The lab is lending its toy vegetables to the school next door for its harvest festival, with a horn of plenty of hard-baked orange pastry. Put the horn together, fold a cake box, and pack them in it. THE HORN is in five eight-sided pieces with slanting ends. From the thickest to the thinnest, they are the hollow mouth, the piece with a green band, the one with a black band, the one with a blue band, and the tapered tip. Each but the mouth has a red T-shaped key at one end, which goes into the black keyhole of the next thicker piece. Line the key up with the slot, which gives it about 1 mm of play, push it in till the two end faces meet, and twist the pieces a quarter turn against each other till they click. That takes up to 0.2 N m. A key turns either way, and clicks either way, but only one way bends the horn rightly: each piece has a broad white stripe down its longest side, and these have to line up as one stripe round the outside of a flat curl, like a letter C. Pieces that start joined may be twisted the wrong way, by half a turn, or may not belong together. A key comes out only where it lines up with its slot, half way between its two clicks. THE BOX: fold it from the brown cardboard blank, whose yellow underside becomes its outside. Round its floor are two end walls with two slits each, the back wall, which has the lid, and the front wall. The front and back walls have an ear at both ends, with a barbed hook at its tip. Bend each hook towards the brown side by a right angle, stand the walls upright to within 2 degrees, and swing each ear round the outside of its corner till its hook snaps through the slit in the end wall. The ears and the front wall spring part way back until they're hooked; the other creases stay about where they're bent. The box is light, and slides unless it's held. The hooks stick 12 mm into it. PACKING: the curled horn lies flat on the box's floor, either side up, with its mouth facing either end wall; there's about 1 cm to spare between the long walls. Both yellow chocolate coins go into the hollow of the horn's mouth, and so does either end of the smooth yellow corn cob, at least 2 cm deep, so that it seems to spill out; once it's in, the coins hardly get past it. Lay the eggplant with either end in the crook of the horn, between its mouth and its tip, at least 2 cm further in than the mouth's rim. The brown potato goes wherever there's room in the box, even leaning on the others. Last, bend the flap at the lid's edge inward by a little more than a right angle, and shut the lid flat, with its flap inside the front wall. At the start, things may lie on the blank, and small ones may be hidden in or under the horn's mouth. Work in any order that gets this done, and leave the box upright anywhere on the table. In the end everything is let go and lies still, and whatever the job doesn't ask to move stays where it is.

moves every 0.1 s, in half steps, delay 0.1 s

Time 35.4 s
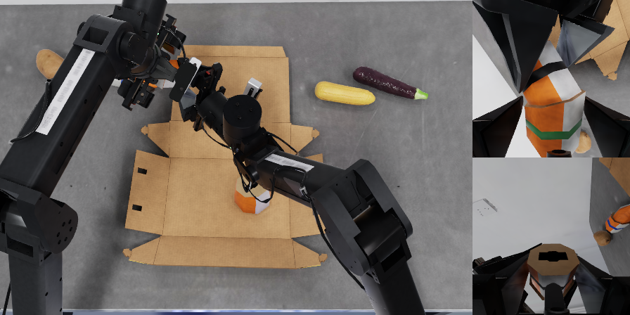C563 R471668380437491577469594486049 L465670383509587548450545426075

R505506503 L493494504
R505506503 L495494503
R502506502 L496494503
R500504500 L498496502
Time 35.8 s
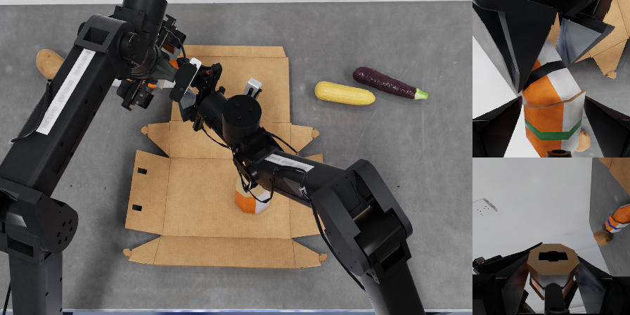C563 R472668381437491577470594486049 L464670384507587549450545426075

hold
L491474485
L480452469
L478446464
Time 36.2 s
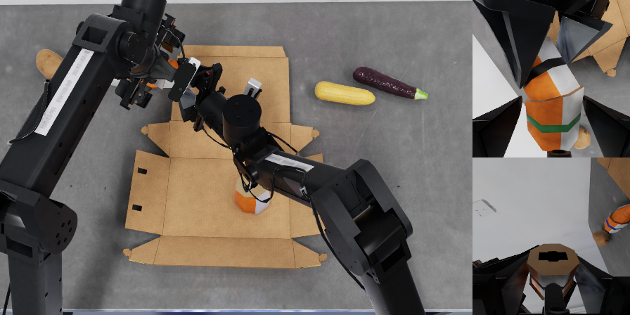C563 R472669381437492577470594485049 L463666381507587549449546427075

L459462467500498500473
L441484469498496500473
L444494476498496500483
R502512500504496491490 L444496483
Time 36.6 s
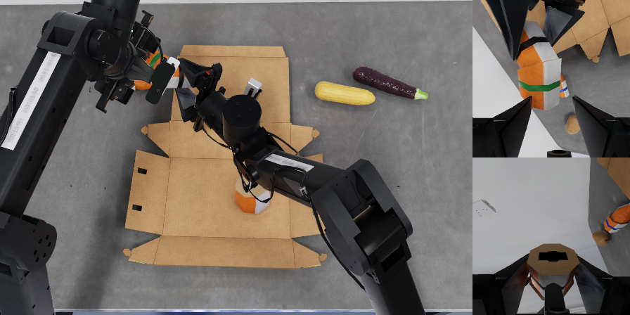C563 R472669381437492577470594485049 L453660376505587550451546426049

R502522500509490484490 L440504484
R504530499512488477490 L429506484500498500500
R503528495514486477490 L430506485
R502528489514486477490 L431508483
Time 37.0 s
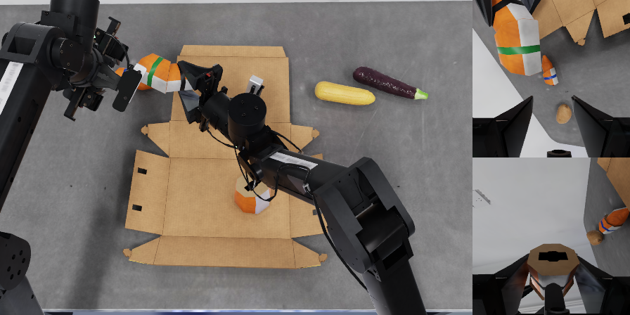C563 R472671380432494573478597488049 L442661373504587550452545425048

R499524486514486479490 L427508484502500498500
R502510477518486480490 L428508486502498500500
R504498469521484482490 L430510485
R503482465524484485490 L434510485502498500500
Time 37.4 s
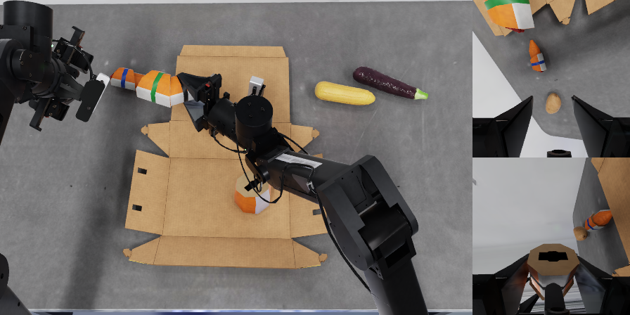C563 R473676377424498565492600494049 L428663370503586550453545424048

R504464456528482486490 L435520493502494502500
R504462448530480486490 L437530500505492503500
R504468458524484487490 L452528504504492501500
R504470460524486489490 L464538515505488503500
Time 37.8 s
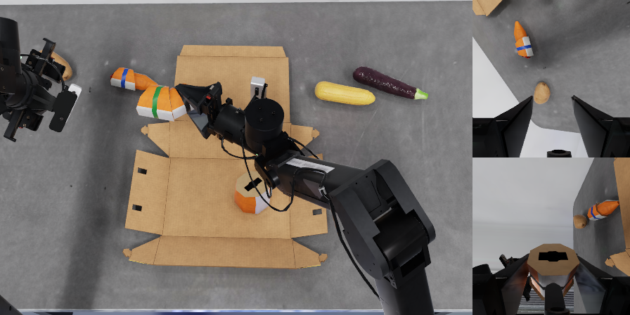C563 R473671367416497554502600509049 L414668368498586551457545422048

R504472458524486487490 L473550528507484505500
R504472458524484487490 L473554530507480507500
R504470456526484487490 L476558533507476507500
R505474454526484487490 L481558538508476509500
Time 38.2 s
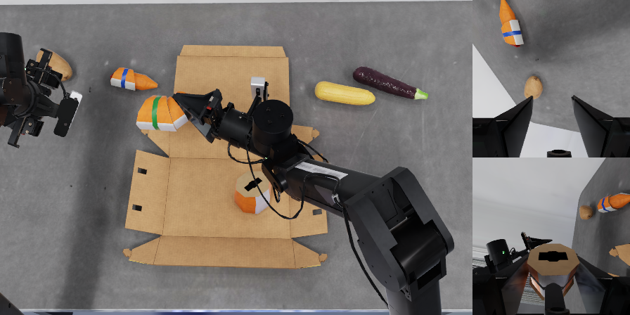C563 R474666360411496545507597522049 L409678373489584554462546420048

R504476456524484487490 L485558538507476507500
R506474450525482485490 L504554538507478507500
R507472444527480484490 L521550543509478506500
R506478458522484487490 L520534531507484503500
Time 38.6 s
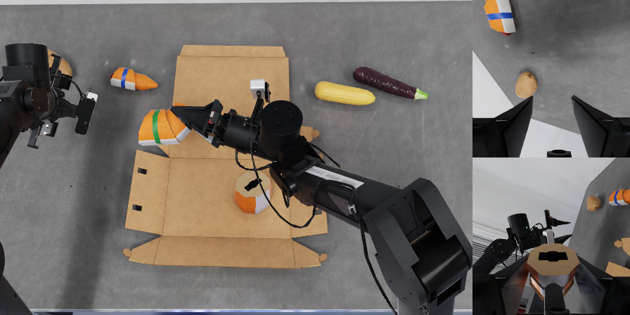C563 R475662350406499534512592536049 L409689380478581554470547417048

R507482464520486490490 L533522524504488501500
R513486461520484488490 L548512527502490502500
R512484459522482489490 L561512529502492502500
R514482458522482489490 L564512524502494500500
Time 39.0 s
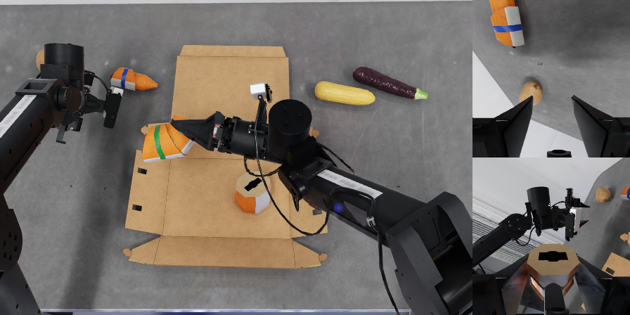C563 R476658343403501524513587548049 L419693385475580555472549417048

R514486458522482489490 L560510523502492500500
R516486456522482489490 L566512525500492500500
R516486456522480489490 L568514525500492500500
R516488456520480488490 L567514521500492500500
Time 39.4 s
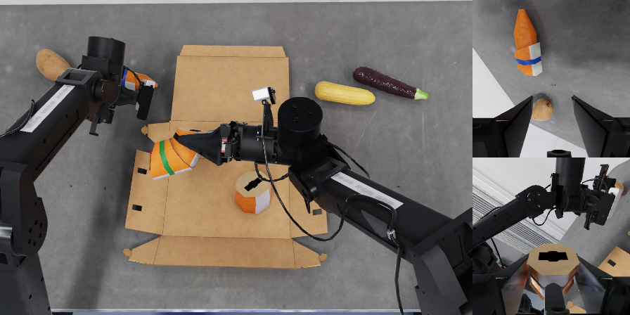C563 R479656335401505512512579560049 L431694391473579555474549417048

R518488456520480488490 L566512522500492500500
R518486456522480489490 L566512524500494500500
R518484456523480491490 L566514524498494502500
R516486458523480491490 L563516520498494502500
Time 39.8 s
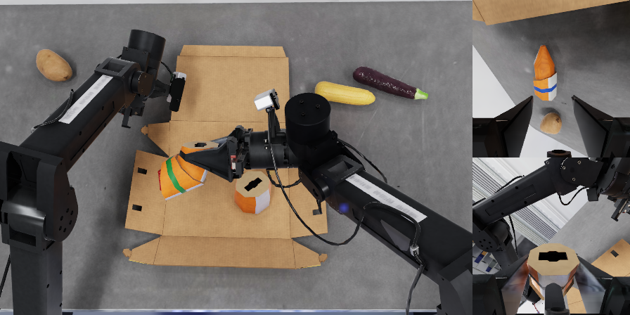C563 R482654327401511501509571569049 L445696396471578555476550417048

R511490471515486493490 L538512509498494500500
R512490469517486493490 L510508500
R515488462518484490490 L494504499
R516484458521482492490 L494504501
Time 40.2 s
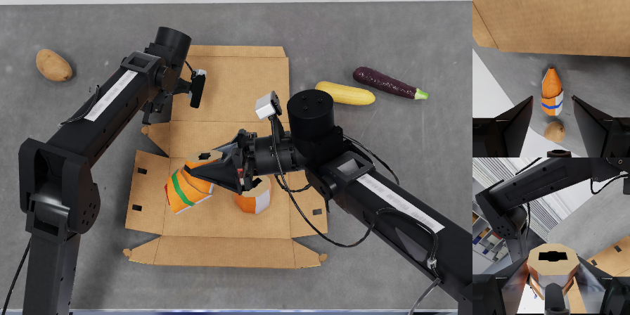C563 R484652321402517493506564576049 L451697397470578555477549416048

R511490471513486495490 L494504501
R508494478511488496490 L496504501
R508492478511490496490
R509490476511490496490
